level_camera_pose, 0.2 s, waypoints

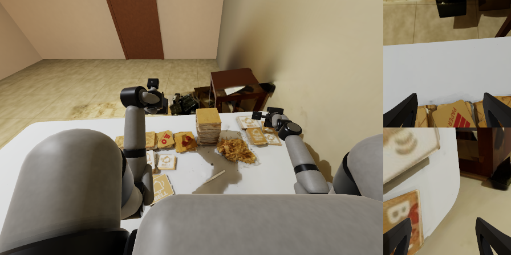R 435 515 576, 16 61 77, 12 -79 60, 59. L -154 395 500, 0 72 69, 100 0 0, 59. Base. Camera 577, 0 72 69, 100 0 0
R609629394516561577512421560059 L461599375500572569600500500059 B500500500

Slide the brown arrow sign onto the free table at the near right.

R609631393517563576513422561060 L461599375500572569600500500060
